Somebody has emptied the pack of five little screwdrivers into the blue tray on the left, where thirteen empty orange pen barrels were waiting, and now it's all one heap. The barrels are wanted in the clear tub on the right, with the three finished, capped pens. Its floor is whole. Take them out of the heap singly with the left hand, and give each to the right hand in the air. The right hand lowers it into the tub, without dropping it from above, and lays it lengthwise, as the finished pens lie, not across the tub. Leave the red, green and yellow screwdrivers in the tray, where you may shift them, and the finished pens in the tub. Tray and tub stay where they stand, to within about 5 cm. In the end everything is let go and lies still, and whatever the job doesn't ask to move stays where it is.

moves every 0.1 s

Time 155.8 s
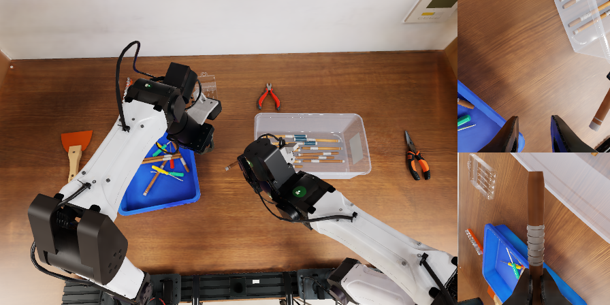C569 R513661310466571561536570438007 L487656313537593500583467455024

R526498507490508502494 L479510502499480506500
R530500507488509501494 L478512503500478506500
R525500506491508501494 L480510502500482505500
R525499507491508501494 L478510501499480506500
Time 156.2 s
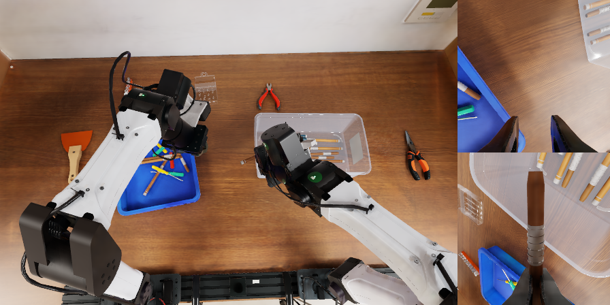C569 R523661311473579555530562427007 L483658313534594506590469471024

R530501506488509500494 L477511502499478506500
R525501506490508500494 L479510502499481506500
R525503507489508500494 L478511502499480506505
R530508506486509499494 L477512503500478506505
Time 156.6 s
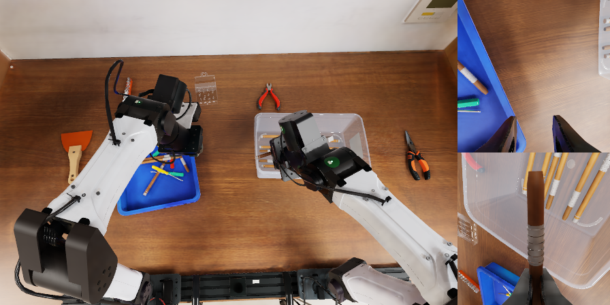C569 R534659312479585548522552418007 L479661313531595511595470487028

R525509507488508499494 L479510502500481505500
R526510507488508499494 L477511502499479506500
R531510506485508498494 L476512502499477506500
R526510506488507498494 L478510501499481506500
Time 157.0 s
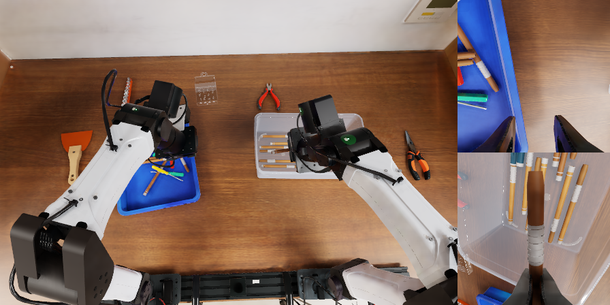C569 R544659313486591538512540409007 L475664314526595514596473506029

R526510507489506498494 L477510501500480506500
R527510505488506498494 L477510503501480506500
R528510506488506498494 L478510501500481506500
R523510506489504498494 L479509501499482506500
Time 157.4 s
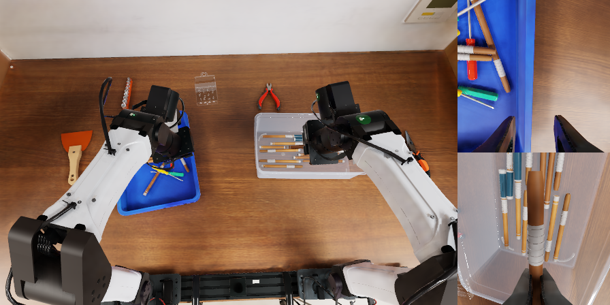C569 R554659314490595529504529404007 L471666314521596517594475521029

R518510505490503499494 L480508501500484506500
R516510504492503499494 L481507502501486505500
R514510503493502499494 L482507501501488505500
R512510502493501499494 L484505501500489505500
